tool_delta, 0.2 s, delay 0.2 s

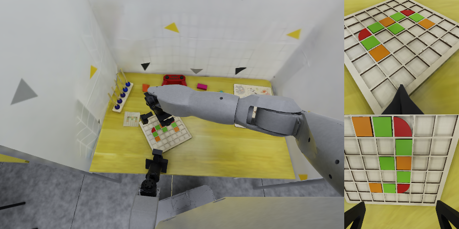R -46 793 367, 14 99 1, -46 6 89, 85. L -65 864 203, 18 51 84, 98 1 -21, 0. Base. Head -17 64. Camera 886, -1 90 44, 100 1 0

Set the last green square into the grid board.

R501481478492514499505 L498501498500497500500 B500500500 E500500
